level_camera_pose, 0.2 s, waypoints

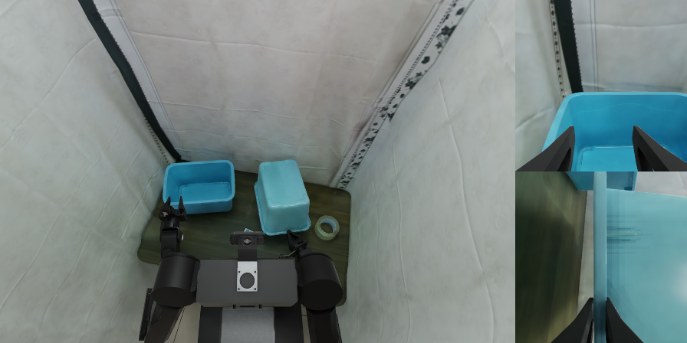R 154 1207 396, -47 16 87, -1 -98 17, 9. L -337 1067 496, -6 2 100, 100 -2 6, 45. Camera 1348, 1 86 51, 100 -1 0
R538802349453516587499402517009 L416767374494502600600498506045

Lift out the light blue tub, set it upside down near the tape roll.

R539808351453516587497402517000 L413771370492512599600500508046
